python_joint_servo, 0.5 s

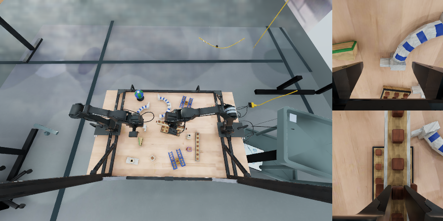R joints 1 112 92 -52 5 13, 11 -13 133, 8 32 -94, 97 -24 0, 13. L joints 0 65 36 -46 0 0, -3 245 78, 1 -26 -97, 100 -1 1, 80. Camera -290 22 1046, 41 1 -91, 2 -100 0
right.servo_j([0.016, 1.948, 1.612, -0.907, 0.091, 0.232])
right.gripper.move(0.013)
left.servo_j([0.003, 1.129, 0.623, -0.799, -0.007, -0.002])
left.gripper.move(0.080)

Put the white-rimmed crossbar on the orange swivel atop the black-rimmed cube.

right.servo_j([0.016, 1.951, 1.597, -0.891, 0.091, 0.230])
right.gripper.move(0.000)
left.gripper.move(0.079)
